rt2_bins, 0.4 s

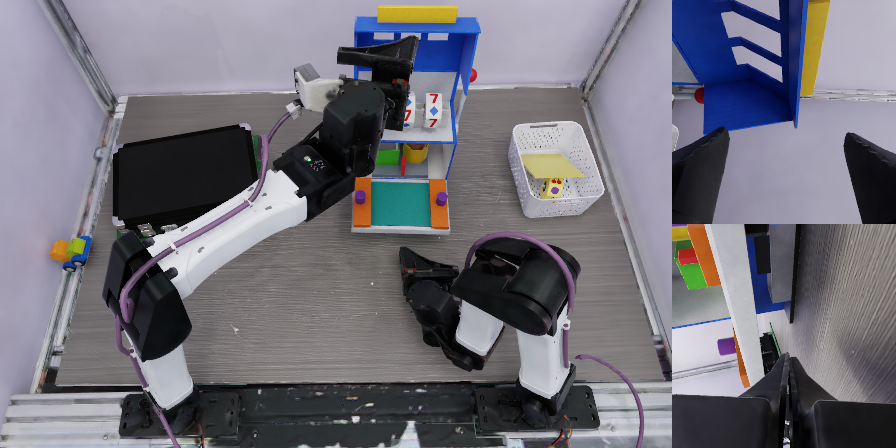R 287 -107 46, 96 0 -28, -28 0 -96, 0. L 414 -77 405, 97 -22 -6, 6 -2 100, 85. Camera -168 15 970, 49 1 -87, -1 -100 -2

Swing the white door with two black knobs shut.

0 143 131 127 128 128 134 255 128 128 129 128 128 128 8
